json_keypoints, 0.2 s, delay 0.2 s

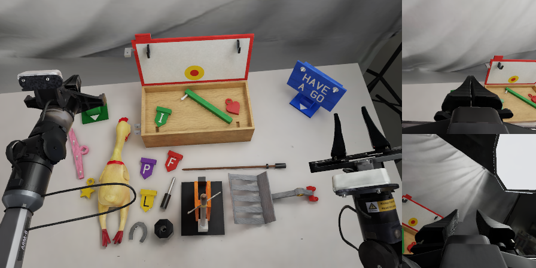R 319 -242 440, 95 10 29, -6 -87 49, 35. L 524 276 318, 93 -8 -36, -8 -100 4, 0. Camera 94 30 899, 43 -4 -90, -9 -100 0
{"right": {"points": [204.9, -254.3, 405.6, 320.8, -218.2, 426.4, 317.7, -266.1, 453.6]}, "left": {"points": [412.2, 286.6, 360.8, 523.0, 266.5, 318.1, 524.5, 286.5, 317.3]}}

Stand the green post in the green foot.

{"right": {"points": [267.1, -229.1, 400.2, 381.3, -183.2, 392.0, 388.8, -231.7, 420.1]}, "left": {"points": [411.8, 286.6, 361.6, 522.7, 266.5, 319.1, 524.2, 286.5, 318.3]}}
